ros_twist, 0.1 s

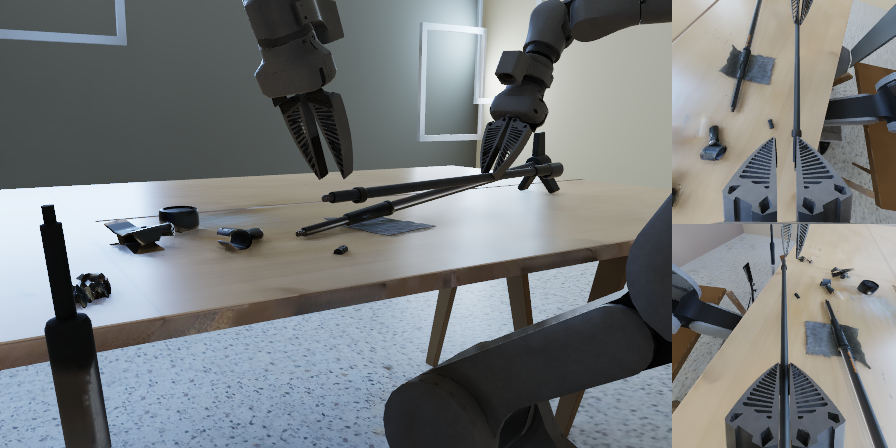R 428 -244 106, 4 58 -81, 100 -1 4, 14. L 458 156 136, -7 -40 -92, -99 -4 9, 34. Camera -95 773 206, 65 -74 -18, -75 -66 0

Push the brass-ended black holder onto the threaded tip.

right_twist: {linear: {x: -0.028, y: 0.027, z: -0.074}, angular: {x: -0.01, y: 0.09, z: -0.07}}
right_gripper: {position: 0.000}
left_twist: {linear: {x: 0.267, y: 0.017, z: -0.084}, angular: {x: 0.06, y: -0.13, z: 0.28}}
left_gripper: {position: 0.036}
